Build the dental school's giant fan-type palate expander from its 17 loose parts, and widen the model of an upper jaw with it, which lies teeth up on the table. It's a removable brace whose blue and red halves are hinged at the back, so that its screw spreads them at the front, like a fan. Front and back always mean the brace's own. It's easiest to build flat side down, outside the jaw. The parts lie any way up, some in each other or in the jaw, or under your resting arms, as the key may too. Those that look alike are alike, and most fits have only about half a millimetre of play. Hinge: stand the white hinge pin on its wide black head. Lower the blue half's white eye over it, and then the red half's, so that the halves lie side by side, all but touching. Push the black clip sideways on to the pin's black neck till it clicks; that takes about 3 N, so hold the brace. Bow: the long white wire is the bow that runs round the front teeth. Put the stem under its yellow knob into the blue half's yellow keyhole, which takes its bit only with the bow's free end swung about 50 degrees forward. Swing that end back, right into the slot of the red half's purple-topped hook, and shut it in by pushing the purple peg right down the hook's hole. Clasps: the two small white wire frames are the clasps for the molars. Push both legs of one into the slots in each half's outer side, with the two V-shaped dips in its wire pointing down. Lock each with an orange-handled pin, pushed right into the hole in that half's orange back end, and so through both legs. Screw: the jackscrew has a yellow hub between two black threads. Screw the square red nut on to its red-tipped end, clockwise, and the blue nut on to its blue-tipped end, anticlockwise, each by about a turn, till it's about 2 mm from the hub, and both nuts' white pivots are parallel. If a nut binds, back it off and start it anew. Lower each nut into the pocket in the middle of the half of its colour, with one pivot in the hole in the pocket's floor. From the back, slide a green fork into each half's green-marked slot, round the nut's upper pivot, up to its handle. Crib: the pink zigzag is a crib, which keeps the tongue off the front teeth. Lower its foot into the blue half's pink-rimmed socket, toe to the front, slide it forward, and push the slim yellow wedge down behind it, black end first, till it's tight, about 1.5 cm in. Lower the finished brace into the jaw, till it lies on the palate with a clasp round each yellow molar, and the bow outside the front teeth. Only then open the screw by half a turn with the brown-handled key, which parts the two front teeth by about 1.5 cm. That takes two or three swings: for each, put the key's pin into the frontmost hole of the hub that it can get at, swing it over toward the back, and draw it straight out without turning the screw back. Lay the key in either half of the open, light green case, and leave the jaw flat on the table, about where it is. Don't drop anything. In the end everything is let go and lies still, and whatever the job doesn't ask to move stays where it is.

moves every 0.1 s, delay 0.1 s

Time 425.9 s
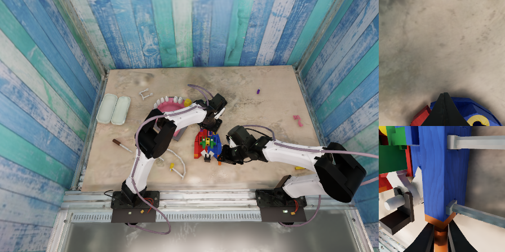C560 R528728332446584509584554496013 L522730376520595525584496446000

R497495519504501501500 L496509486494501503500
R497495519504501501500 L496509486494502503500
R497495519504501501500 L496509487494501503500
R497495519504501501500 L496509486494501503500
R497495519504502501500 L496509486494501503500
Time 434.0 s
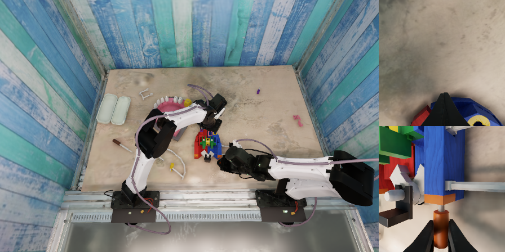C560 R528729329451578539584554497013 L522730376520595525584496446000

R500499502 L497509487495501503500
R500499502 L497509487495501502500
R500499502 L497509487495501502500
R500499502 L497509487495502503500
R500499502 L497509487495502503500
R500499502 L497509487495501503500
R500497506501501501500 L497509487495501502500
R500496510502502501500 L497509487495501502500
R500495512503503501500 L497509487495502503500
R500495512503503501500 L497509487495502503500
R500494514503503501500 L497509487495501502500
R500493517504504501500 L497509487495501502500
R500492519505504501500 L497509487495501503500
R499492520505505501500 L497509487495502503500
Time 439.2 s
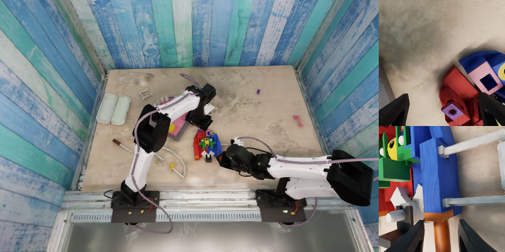C560 R529728334454576546585553497032 L503725374509600498581491442068

R506498483494496498500 L501443550520507482500
R506499483494496498500 L507444548520506483500
R507498483494497498500 L499445553521505483500
R508498483493497497500 L494445556522506483500
R507499484493497498500 L499448550522506484500
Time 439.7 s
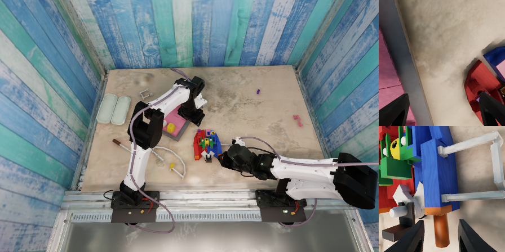C560 R531727333455576546585553496032 L497722380515599497578486438068

R506497484494497498500 L495449552522506485500
R506493483494497498500 L492450553523506485500
R506489483494497498500 L486450557524507485500
R505486483494496499500 L479452559524506486500
R502481486495496500500 L476453559524507486500
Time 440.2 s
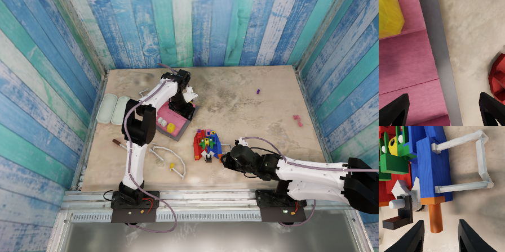C560 R534723332455577545585552496032 L486720387522598497575481436068

R500479487496496501500 L477455558525507487500
R498478487496496501500 L477459556524508488500
R498485487496496501500 L475464555524508489500
R500493487496496500500 L473466556524508489500
R501499487495497499500 L471469554524507490500
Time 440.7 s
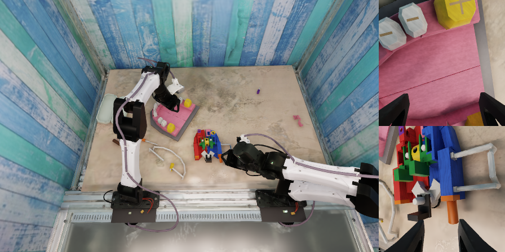C560 R533716331452575546584555497032 L471716396531595502570479432068

R501499488495497499500 L470470554525507491500
R500499488495497499500 L468469553526507492500
R500499489496497499500 L468468553526507493500
R499498490496497500500 L466468553527507494500
R499498493497497500500 L457471558530506497500
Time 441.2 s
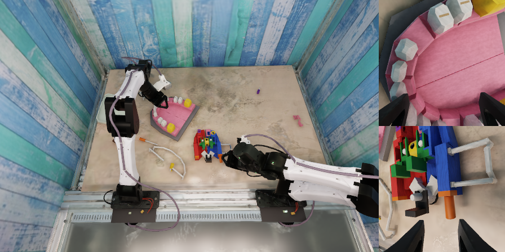C560 R534717329453577544584554497032 L461716400543590501563471428068

R499499495498498500500 L459472557530503500500
R499500497 L462474557530500504500
L454476561531499507500
L457478560531498508500
L460478559530497508500
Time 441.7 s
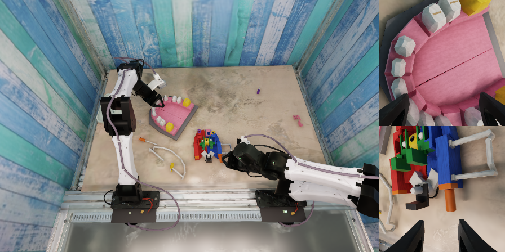C560 R534716328453578541585553497032 L457714402552585501556467424068

L461479558530496510500
L451482562532496511500
L460480557530498508500
L461478556530501506500
L459476558531502504500
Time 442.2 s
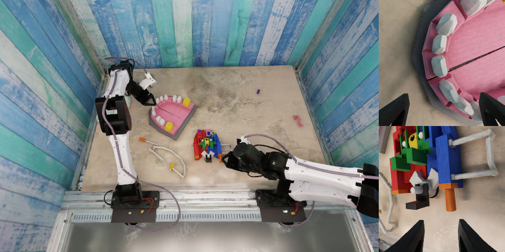C560 R533716328453578541585553497032 L445718407547588509561475425068

L466474555531502504500
L463477552530502504500
L466478549529502503500
L468480548528502503500
L469480548528502503500
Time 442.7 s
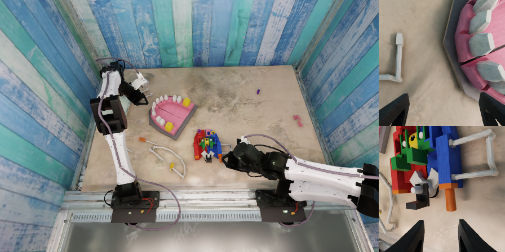C560 R533716328453578541585553497032 L434722411547587515561481423068

L472476548528502503500
L476473547527502503500
L479472546527501504500
L480471544526501504500
L481472543525501504500
